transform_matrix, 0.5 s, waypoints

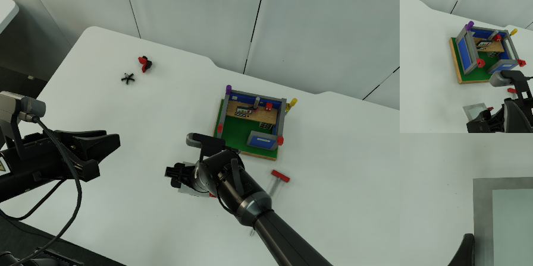R 297 55 101, 6 24 -97, 16 -96 -23, 78. L 262 188 359, 72 -41 -56, -14 -87 46, 27. Camera 164 -1 733, 38 13 -92, 31 -95 0
right matrix: 0.985 0.158 0.065 0.297 0.138 -0.960 0.244 0.055 0.101 -0.231 -0.968 0.101; gripper: 0.078
left matrix: 0.681 -0.144 0.718 0.262 0.253 -0.874 -0.415 0.188 0.688 0.464 -0.559 0.359; gripper: 0.027

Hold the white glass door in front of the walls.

right matrix: 0.943 -0.334 -0.017 0.267 -0.251 -0.741 0.623 0.043 -0.221 -0.583 -0.782 0.232; gripper: 0.037
left matrix: 0.409 -0.253 0.877 0.292 0.470 -0.765 -0.440 0.165 0.783 0.592 -0.194 0.385; gripper: 0.028
